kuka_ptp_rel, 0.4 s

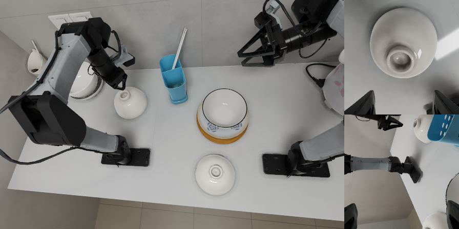R joints 8 90 87 -89 -70 -20, 237 -114 304, -15 93 -35, 35 -27 -89, 88. L joints 1 83 77 -82 -3 37, 248 322 179, 3 6 -100, -59 -80 -6, 55. Camera -114 -9 727, 39 18 -90, 8 -98 -16

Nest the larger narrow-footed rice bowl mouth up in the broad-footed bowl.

R: GRIP(88.4)
L: PTP_REL {A1 1.52, A2 0.00, A3 -2.63, A4 2.92, A5 0.14, A6 0.88}
L: GRIP(55.6)
